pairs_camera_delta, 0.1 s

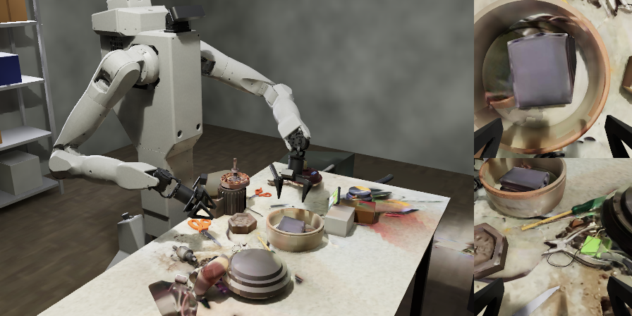R -89 189 1713, 84 52 13, -7 34 -94, 89. L 202 148 1813, -15 99 -2, -91 -13 39, 89. Camera 908, 0 -94 -34

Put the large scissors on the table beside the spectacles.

R: position x=-3 y=+3 z=+9 rotation rx=-0.6 ry=-12.5 rz=+0.4 grip=-7 | L: position x=-16 y=-22 z=+36 rotation rx=-5.4 ry=-1.9 rz=+2.4 grip=-5
